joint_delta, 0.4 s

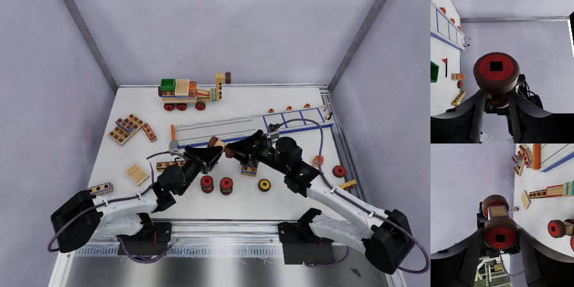R joints 39 56 36 8 -13 78, 224 -28 254, 60 78 -20, 0 -25 -97, 51. L joints -56 63 19 47 -22 -88, 225 24 248, 83 -56 6, -5 3 100, 31. Camera -173 15 960, 51 2 -86, 1 -100 -2

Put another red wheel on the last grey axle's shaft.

R563489415632603533459 L498502505512520494469
